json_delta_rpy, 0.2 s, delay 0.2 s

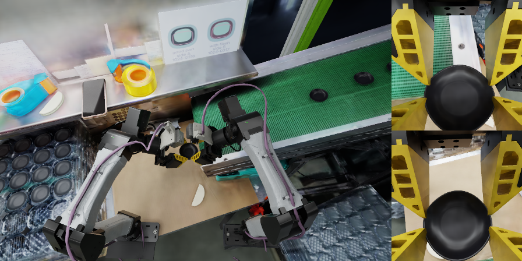R 221 -9 300, -7 78 -62, 100 7 -1, 54. L 217 27 296, 7 -87 -49, -100 -9 3, 57. Camera -90 -33 927, 52 3 -85, 3 -100 -2

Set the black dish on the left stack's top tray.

{"right": {"position": {"x": -0.8, "y": 0.1, "z": 1.0}, "rotation": {"roll": 0.0, "pitch": 0.0, "yaw": 0.1}, "grip": 0.82}, "left": {"position": {"x": 0.2, "y": -0.1, "z": -0.3}, "grip": 0.53}}
